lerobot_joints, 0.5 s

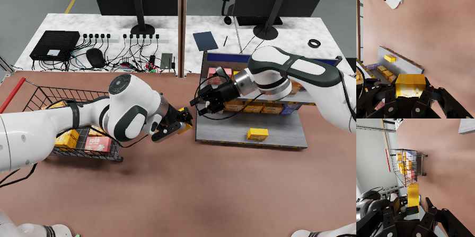R joints 28 9 -1 -111 69 113 -13, 462 -54 353, -24 83 -50, -4 -52 -85, 68. L joints -36 1 -16 -122 -22 150 129, 398 -4 315, 14 -48 -86, -23 83 -50, 63. Camera -6 10 1011, 54 1 -84, 2 -100 0
{"right_j1.pos": 28.3, "right_j2.pos": 9.0, "right_j3.pos": -1.2, "right_j4.pos": -111.4, "right_j5.pos": 68.8, "right_j6.pos": 113.3, "right_j7.pos": -13.2, "right_grip.pos": 76, "left_j1.pos": -36.1, "left_j2.pos": 1.4, "left_j3.pos": -16.0, "left_j4.pos": -121.9, "left_j5.pos": -21.8, "left_j6.pos": 150.2, "left_j7.pos": 128.6, "left_grip.pos": 70}

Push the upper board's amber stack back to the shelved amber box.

{"right_j1.pos": 29.8, "right_j2.pos": 11.0, "right_j3.pos": 1.5, "right_j4.pos": -111.4, "right_j5.pos": 70.7, "right_j6.pos": 117.6, "right_j7.pos": -13.0, "right_grip.pos": 76, "left_j1.pos": -36.1, "left_j2.pos": 1.3, "left_j3.pos": -16.0, "left_j4.pos": -121.9, "left_j5.pos": -21.8, "left_j6.pos": 150.2, "left_j7.pos": 128.6, "left_grip.pos": 25}
